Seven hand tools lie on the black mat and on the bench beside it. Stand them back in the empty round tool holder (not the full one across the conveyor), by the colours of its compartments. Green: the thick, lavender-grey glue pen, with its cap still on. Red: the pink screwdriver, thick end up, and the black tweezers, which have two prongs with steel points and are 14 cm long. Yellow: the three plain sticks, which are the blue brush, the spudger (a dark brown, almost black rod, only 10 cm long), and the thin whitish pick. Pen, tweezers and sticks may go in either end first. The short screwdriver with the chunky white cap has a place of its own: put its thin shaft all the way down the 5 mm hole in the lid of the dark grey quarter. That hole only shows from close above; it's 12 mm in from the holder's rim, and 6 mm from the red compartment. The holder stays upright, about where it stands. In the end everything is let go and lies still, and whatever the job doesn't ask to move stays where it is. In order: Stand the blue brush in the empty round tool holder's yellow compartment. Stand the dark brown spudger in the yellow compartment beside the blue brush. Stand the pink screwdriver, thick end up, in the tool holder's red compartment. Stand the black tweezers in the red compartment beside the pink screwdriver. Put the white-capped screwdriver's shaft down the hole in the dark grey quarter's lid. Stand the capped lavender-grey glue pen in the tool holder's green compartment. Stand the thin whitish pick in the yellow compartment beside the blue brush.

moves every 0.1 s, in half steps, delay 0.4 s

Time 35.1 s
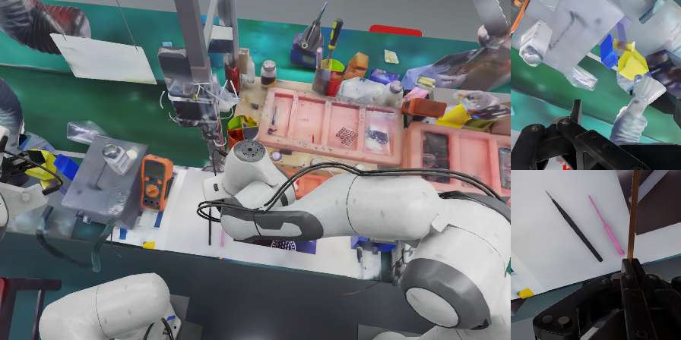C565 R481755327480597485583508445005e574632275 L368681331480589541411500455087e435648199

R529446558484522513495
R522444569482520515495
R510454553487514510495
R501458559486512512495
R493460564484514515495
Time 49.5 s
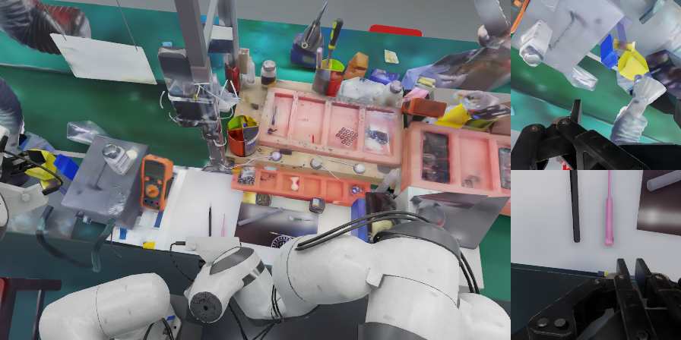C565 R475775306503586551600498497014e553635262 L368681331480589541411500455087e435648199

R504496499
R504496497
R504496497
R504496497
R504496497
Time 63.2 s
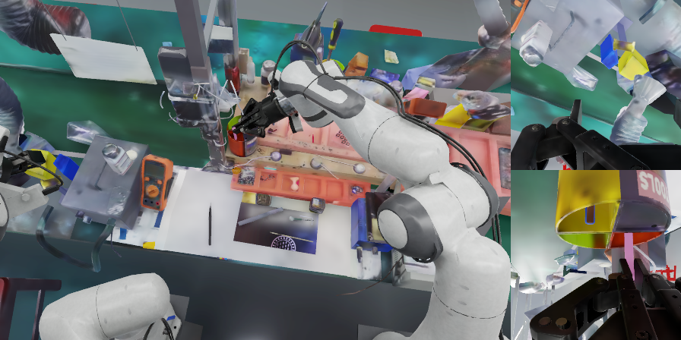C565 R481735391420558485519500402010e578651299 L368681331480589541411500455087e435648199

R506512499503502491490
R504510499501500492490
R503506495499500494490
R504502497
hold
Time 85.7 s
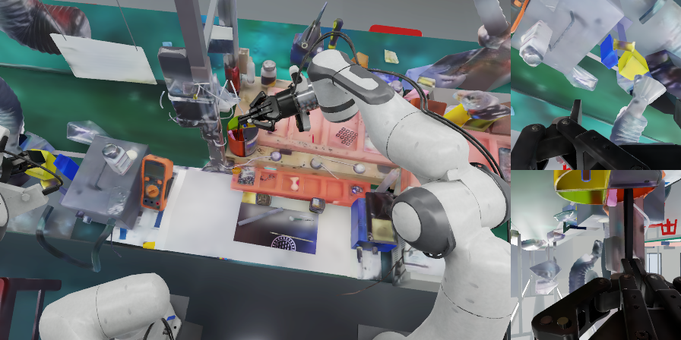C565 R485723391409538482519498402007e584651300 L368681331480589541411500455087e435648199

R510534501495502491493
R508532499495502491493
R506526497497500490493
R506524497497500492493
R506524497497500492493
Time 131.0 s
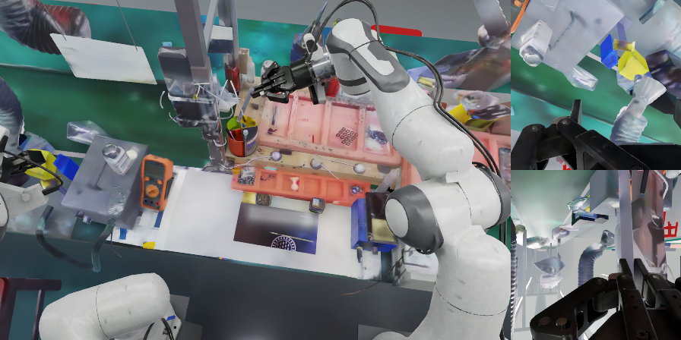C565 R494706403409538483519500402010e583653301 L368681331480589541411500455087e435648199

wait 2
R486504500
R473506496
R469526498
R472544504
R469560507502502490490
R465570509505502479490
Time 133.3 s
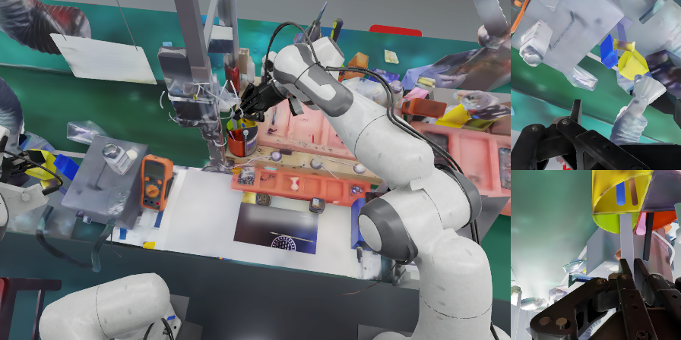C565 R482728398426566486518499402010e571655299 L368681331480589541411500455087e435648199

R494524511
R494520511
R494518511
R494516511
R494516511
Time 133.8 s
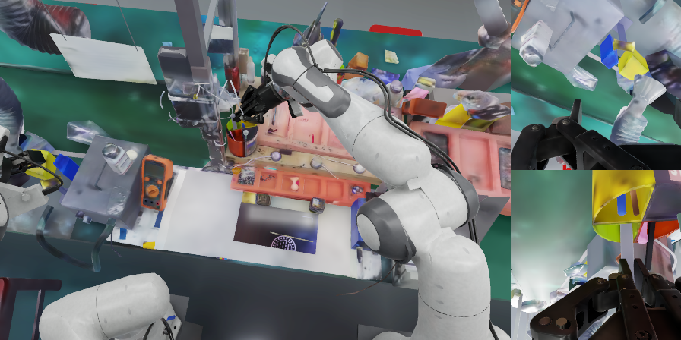C565 R482731399427567486518498402010e570656300 L368681331480589541411500455087e435648199

R491514509
R491510509
R493504509
R495498507
R499496504
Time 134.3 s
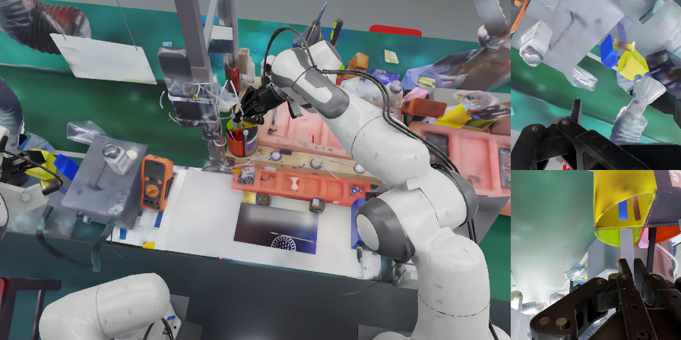C565 R482732399427567486518499402010e570656300 L368681331480589541411500455087e435648199

R500496502
hold
hold
hold
hold
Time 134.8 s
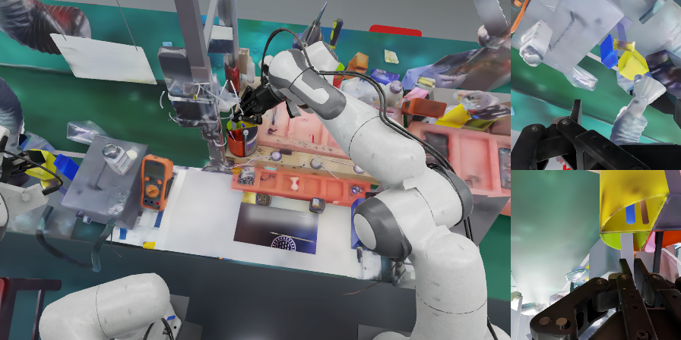C565 R480733400428568487518500402010e569658301 L368681331480589541411500455087e435648199

hold
hold
hold
hold
hold
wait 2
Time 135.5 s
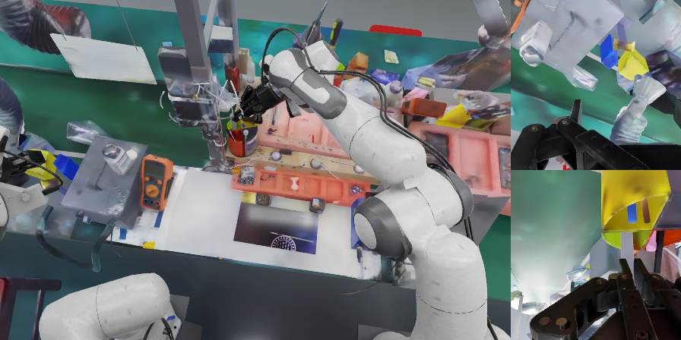C565 R481733400427568487518500402010e570658301 L368681331480589541411500455087e435648199

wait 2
R501500496500498500514
R501500496500498500512
R502498498500498500512
hold
R516484498
R528470498502500498500
R550458484503502491500
R566448468504504485500
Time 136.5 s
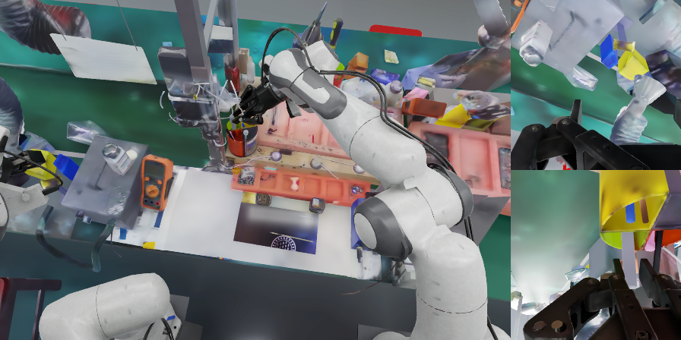C565 R481733400428568486518499402023e570658301 L368681331480589541411500455087e435648199

R568450455504506483500
R571462433503508477500
R573476418504510471500
R570488415505512469500
R561504408509514464500
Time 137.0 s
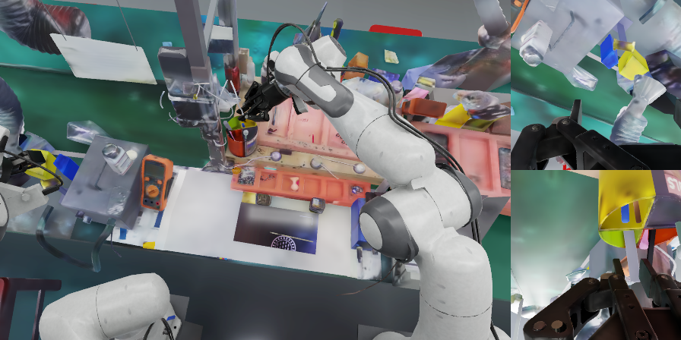C565 R486729400430570487518500402023e572654298 L368681331480589541411500455087e435648199

R554518403509516462500
R545522410509516466500
R539530411509516466500
R537534412509516464500
R535532422509516466500
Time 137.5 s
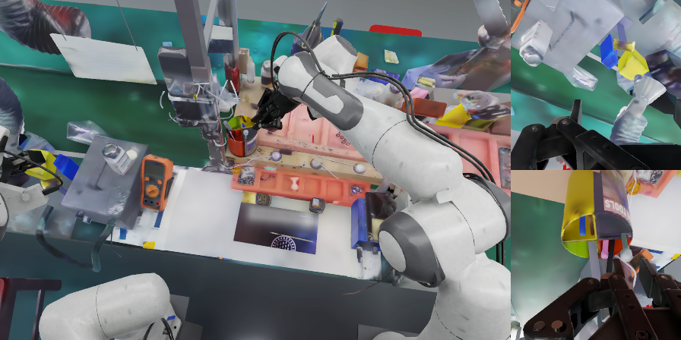C565 R497726389443581490514498401023e574640287 L368681331480589541411500455087e435648199

R529534421509516466500
R527536421509516466500
R524534428507514469500
R521536426507514469500
R522538428507516469500
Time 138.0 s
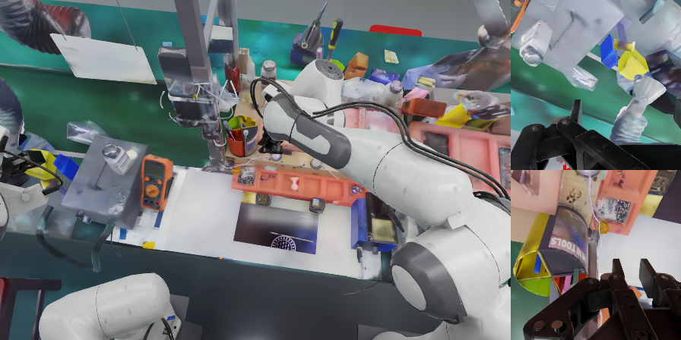C565 R502734373463593496508498400023e574632275 L368681331480589541411500455087e435648199

R519534437508514471500
R515536435508514471500
R512540433507514469500
R510534442506514473500
R507538438503514469500
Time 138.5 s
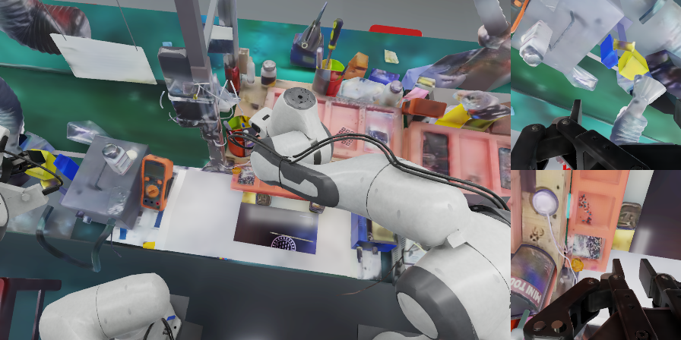C565 R506743359486599498501499400023e572629268 L368681331480589541411500455087e435648199

R507544436501516465500
R505538451502514469500
R497548454499514468500
R493558455498514462500
R492546471498512470500
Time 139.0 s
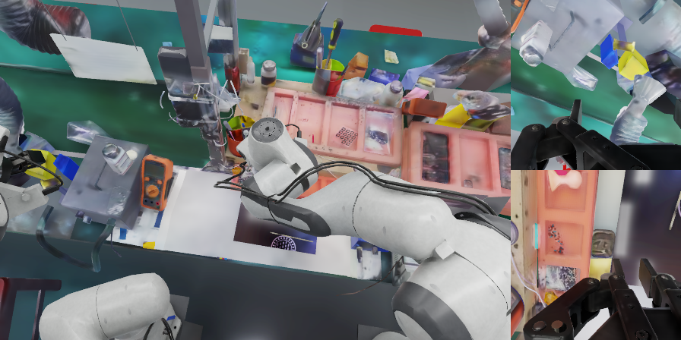C565 R508752346507600500494501400023e569629265 L368681331480589541411500455087e435648199

R480550475497512468500
R477550481497512468500
R476546485497512468500
R472546488498510472500
R473540492498508476500
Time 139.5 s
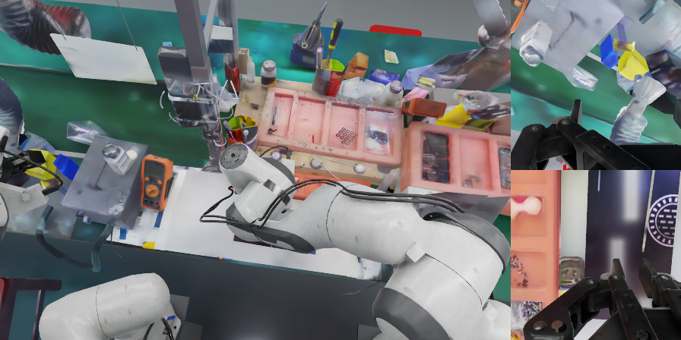C565 R509761334528596496488500401023e562632266 L368681331480589541411500455087e435648199

R475534496499508480500
R475526498499506482500
R478520501500506486500
R480516501500504488500
R480514501501504490500
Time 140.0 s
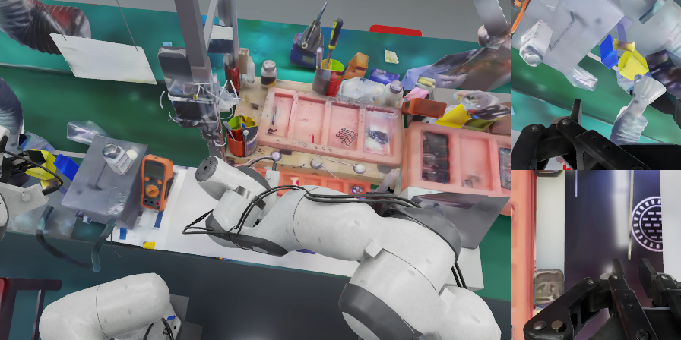C565 R507769329545589491482499402023e552640270 L368681331480589541411500455087e435648199

R482514499501504490500
R479516497501504490500
R482512499501504492500
R482508501501502496500
R484504502
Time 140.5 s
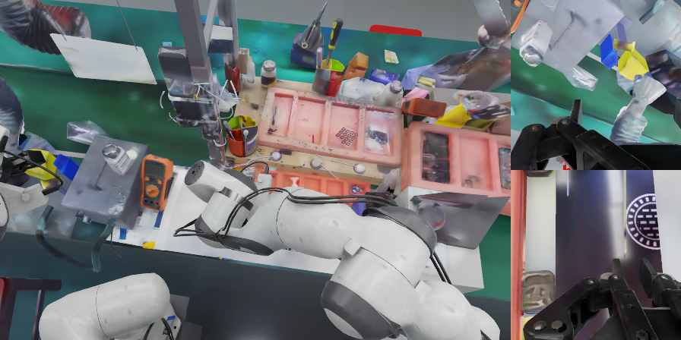C565 R506773327552585488480499402023e546646272 L368681331480589541411500455087e435648199

R486500502
R488498502
R488498502
R490500501
R492502501
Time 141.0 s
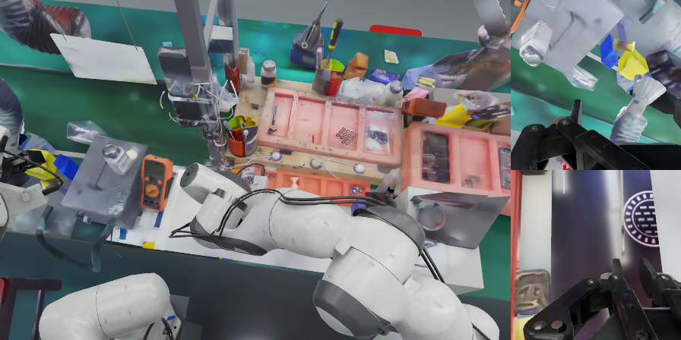C565 R505775327554583487479498402023e544649273 L368681331480589541411500455087e435648199

R496502501
hold
hold
hold
hold
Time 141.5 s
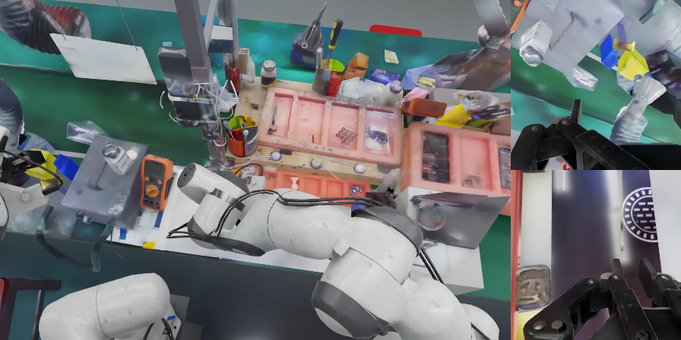C565 R504774327555583488479499402023e543649273 L368681331480589541411500455087e435648199

hold
hold
hold
R521502493500502500494
R543506488500502500494
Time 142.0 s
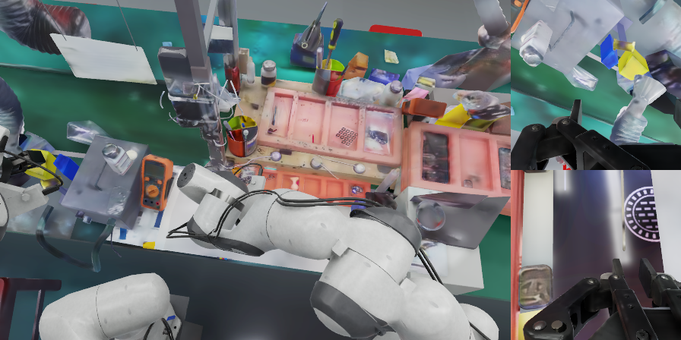C565 R504775327555583488479500402023e543650273 L368681331480589541411500455087e435648199

R562510483
R570510480
R560504483
R550506484
R543506488503498506500
R537508490503498506500
R527512494503498506500
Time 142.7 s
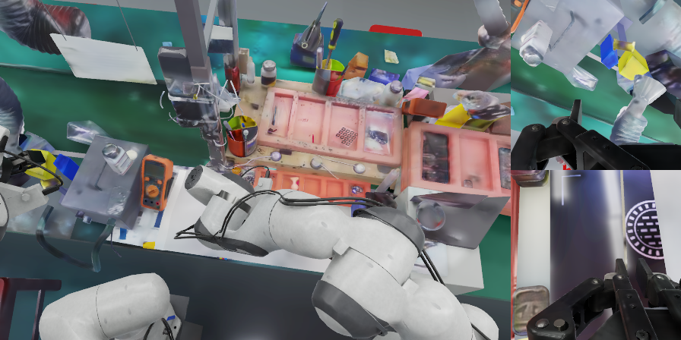C565 R510777326557581486477499403017e544649273 L368681331480589541411500455087e435648199

R520514499503496506500
R512516500505496505500
R510510502505496505500
R509512503505496505500
R507514503505498503500
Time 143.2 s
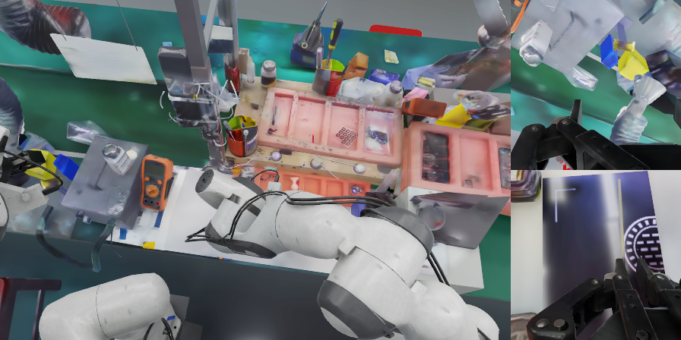C565 R516779324557581485476499403017e546646272 L368681331480589541411500455087e435648199

R507514503
R507514505
R505514505503496504500
R505512505503496504500
R505512505503496504500
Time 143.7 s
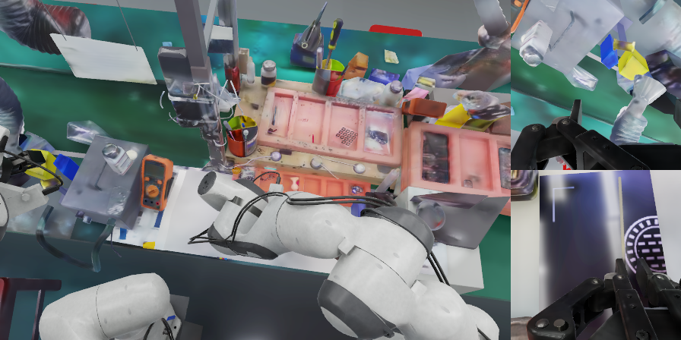C565 R517781323556581485476499403017e546646273 L368681331480589541411500455087e435648199

R505510505503496504500
R503510506503496504500
R505508503
R502504502
hold
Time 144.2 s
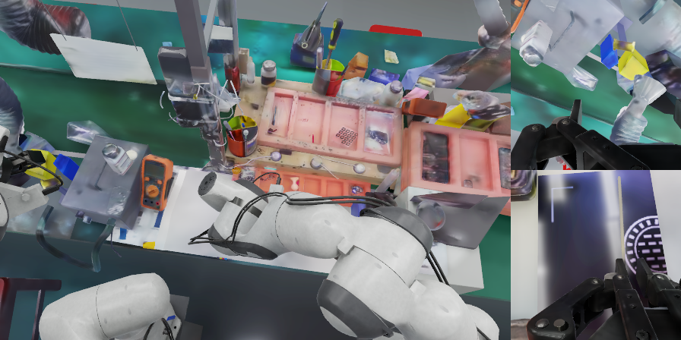C565 R517782323556581486476499403017e546647273 L368681331480589541411500455087e435648199

hold
hold
R502502500502500502483
R502500500502500502483
R502500498500502502487
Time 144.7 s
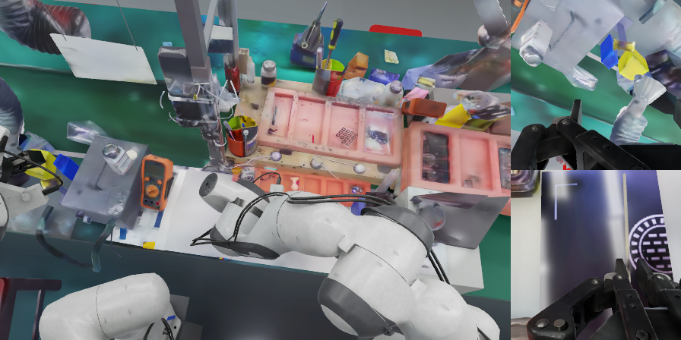C565 R517783324556582487478499403017e546647273 L368681331480589541411500455087e435648199

R501500492
R501498492
R501498492
R499474496500500502498
R500450500
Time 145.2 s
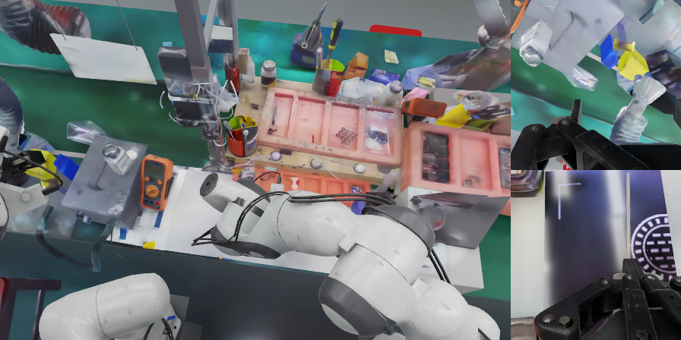C565 R517783325555582488478500402002e546647273 L368681331480589541411500455087e435648199

R496410515502498514498
R495376531505498521498
R495354551507494533498
R495348563506490544498
R496360571505488550498
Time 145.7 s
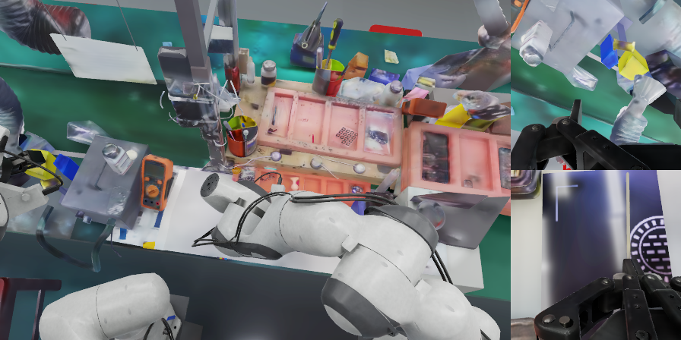C565 R517781324554583488478500402002e548644272 L368681331480589541411500455087e435648199

R495374574506488554498
R493392576506486554498
R489402578506486554498
R485410579504484554498
R484412581504484554498
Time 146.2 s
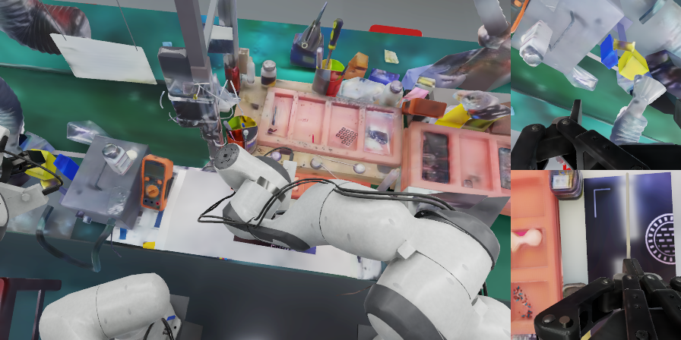C565 R515758336535594495479502402002e562633267 L368681331480589541411500455087e435648199

R482414586506484554498
R483416588506484554498
R479416590506482554498
R477416592506482554498
R472416597506482556498
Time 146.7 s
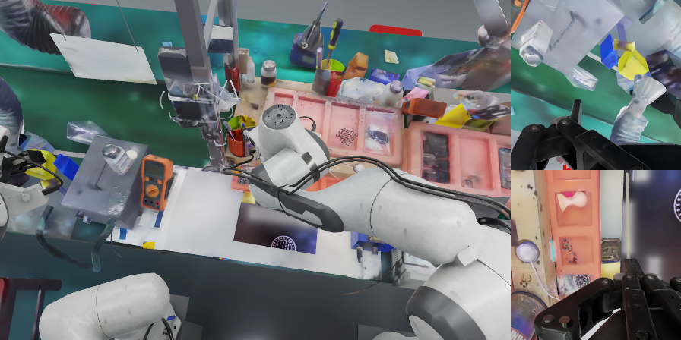C565 R513741352501600501483501401002e575626263 L368681331480589541411500455087e435648199

R468416600508482555498
R465420602508482555498
R463424603506480556498
R459430603504478556498
R457432605504478556498
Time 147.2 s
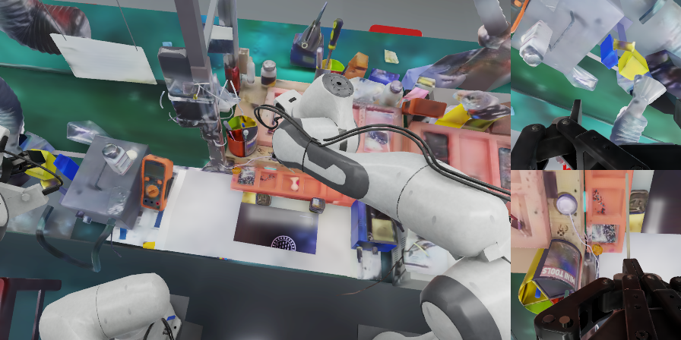C565 R512728367466594504487499401002e580625264 L368681331480589541411500455087e435648199

R455442604504478554498
R454452596505478550498
R456462581506480544498
R456472571506482540498
R458478559505482536498
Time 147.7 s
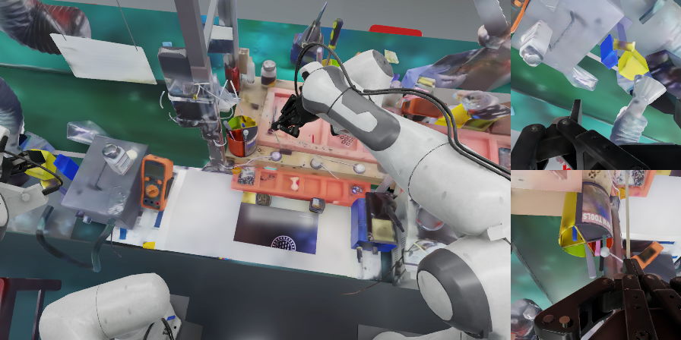C565 R510715383437578504491499400002e582628271 L368681331480589541411500455087e435648199

R461480552507482531498
R464480546508484527498
R469480537507486521498
R470480531507486521498
R472480528507486519498
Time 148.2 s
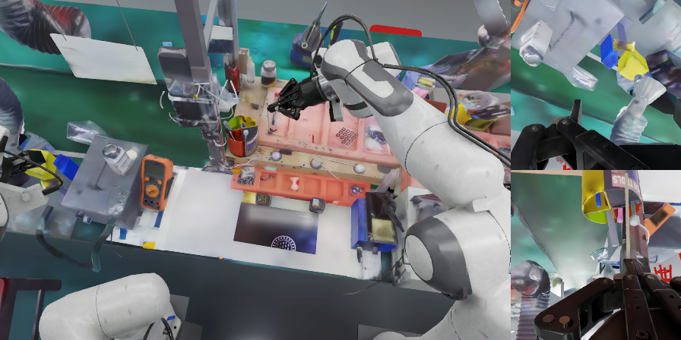C565 R506712395421561501496497400002e582634282 L368681331480589541411500455087e435648199

R472482528507486521498
R474484530507486521498
R475484524509486517498
R479484519508486515498
R480482513510488511498
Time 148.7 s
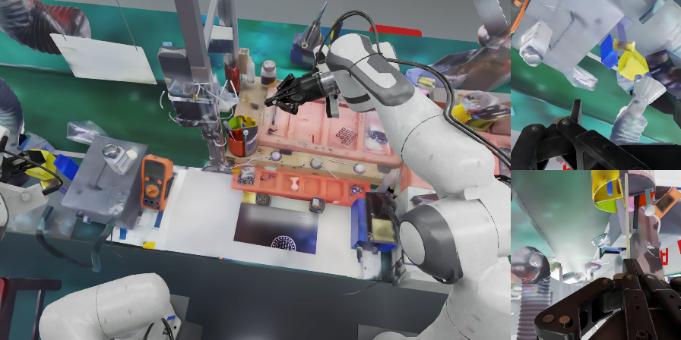C565 R504711399416554500497496400002e583639288 L368681331480589541411500455087e435648199

R479480509510488511498
R481480507509488509498
R481480507509488509498
R485484508507490507498
R491490509505494505498
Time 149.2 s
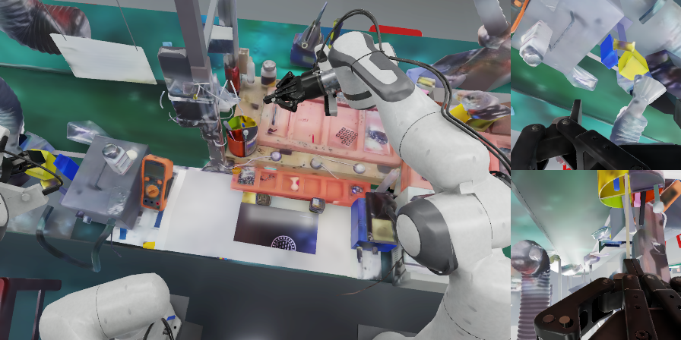C565 R504712402414550499499496400002e583641291 L368681331480589541411500455087e435648199

R497496507
hold
hold
hold
hold
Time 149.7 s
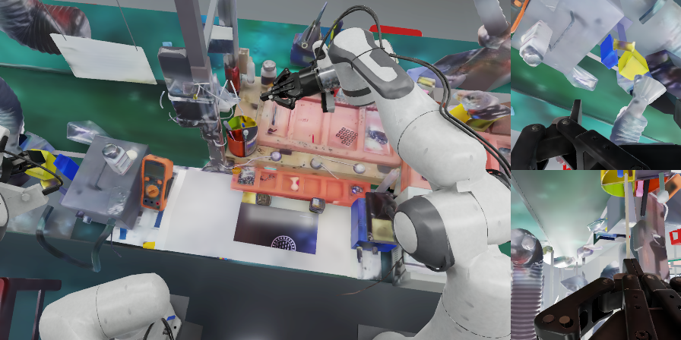C565 R501709403412547496504499400002e583643292 L368681331480589541411500455087e435648199

hold
hold
R499500496
R499500496
R499500496
R499500496
R499500496
R499500496
R499500496
R499500496
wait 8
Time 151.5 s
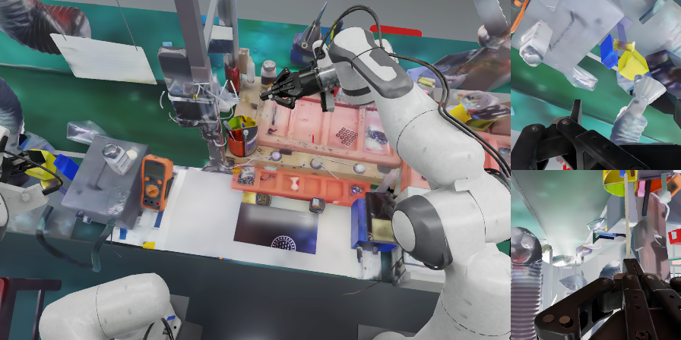C565 R501710403412547496504500400002e582644293 L368681331480589541411500455087e435648199

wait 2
R482500505500502498498
R467502509499502496498
R449510514501502494498
R440516519501500492498
R453540523501500492498
R470566529501500492498
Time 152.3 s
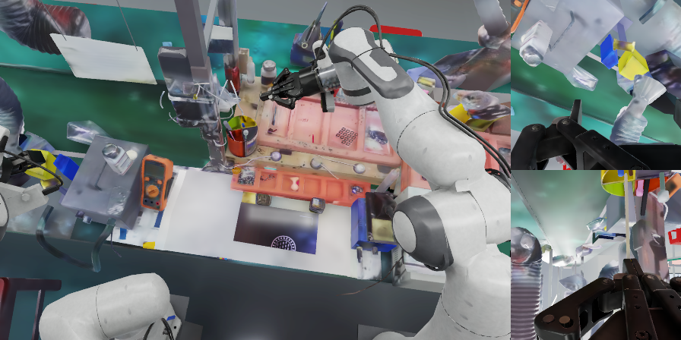C565 R501709402412547496504499400002e582643293 L368681331480589541411500455087e435648199

R482588529501500492498
R488598528502500490498
R488594526505498491498
R485582522507496491498
R485568520507496493498
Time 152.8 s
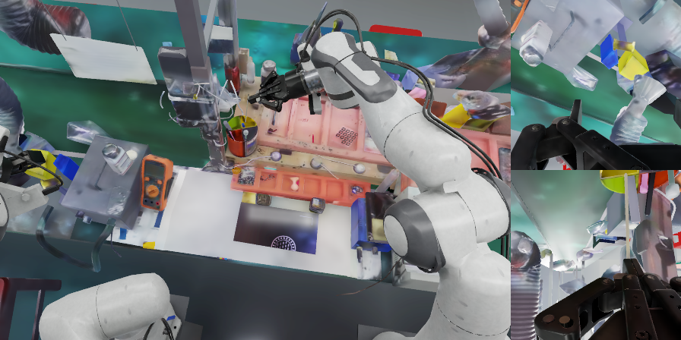C565 R493713402413549497503499400002e579645293 L368681331480589541411500455087e435648199

R489546522507496495498
R491540520507496495498
R493536519508496497498
R494536517508494497498
R494536517506494497498
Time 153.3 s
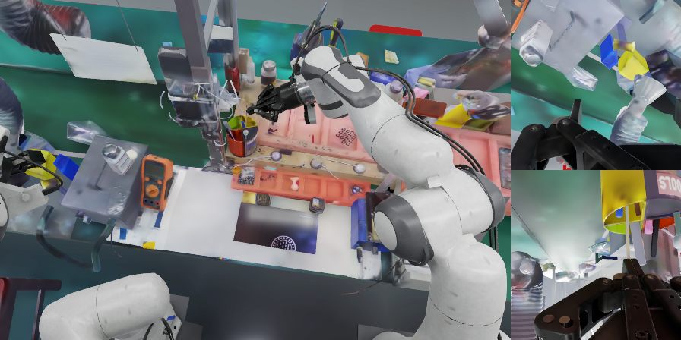C565 R491727402415553497502497400002e576649297 L368681331480589541411500455087e435648199

R494532517506496497498
R494532517506496499498
R492532517508496499498
R492532517508496499498
R494526517508496499498
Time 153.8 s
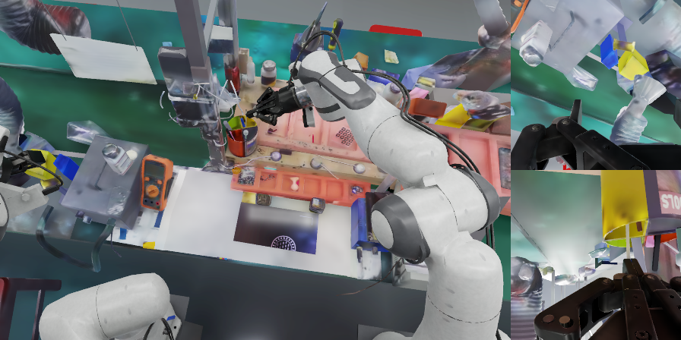C565 R491732402416554497502497400002e576651298 L368681331480589541411500455087e435648199

R494520517506496499498
R494514517506496499498
R494512517506496499498
R494512517506496499498
R494512517506496499498
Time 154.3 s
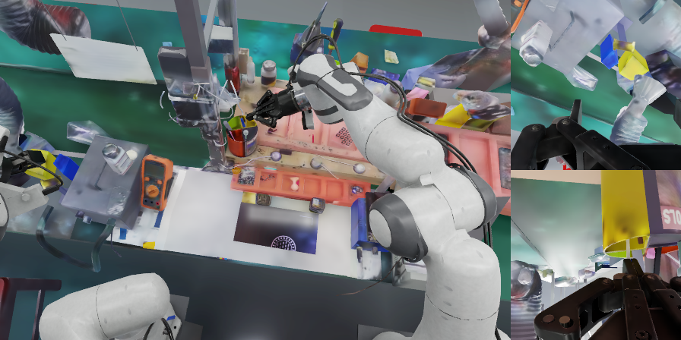C565 R491735402416554497502497400002e575652299 L368681331480589541411500455087e435648199

R496512515506496499498
R498510512
R501504508
R503500506
R502498502
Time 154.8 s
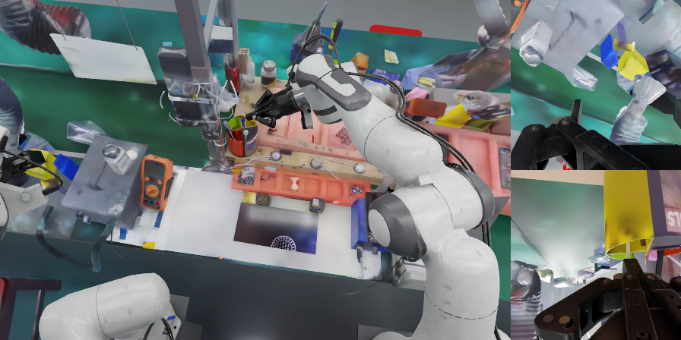C565 R490736403416555497503498400002e575653299 L368681331480589541411500455087e435648199

R502496498
R501498496
R501498496
R501498496
R501498496
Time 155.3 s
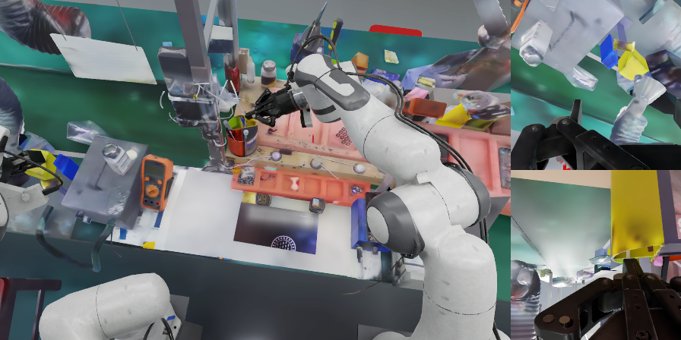C565 R490737405416555497504500400002e575655301 L368681331480589541411500455087e435648199

R501498496
R501498496
R501498496
R501498496
R501498496
R501498496
R501498496
R501498496
R501498496
R501498496498500500514
R501496496498500500514
R501496496498500500512
R501498496
R508486497
R516472498
R528450500499500490500
